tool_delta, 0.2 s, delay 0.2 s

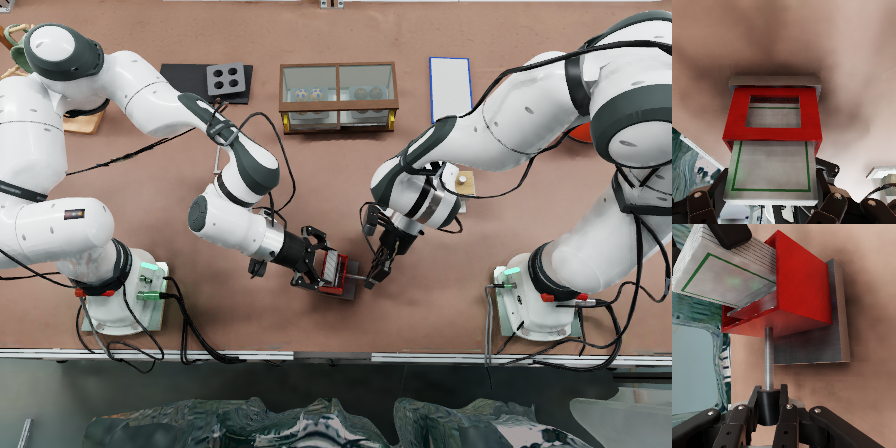R 78 988 219, -44 66 -61, 10 71 69, 21. L -19 926 241, 69 72 -11, 16 0 99, 75. Camera 1034, -1 93 36, 100 1 0

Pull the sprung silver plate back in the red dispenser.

R471501492499496501479 L510499509499500499459
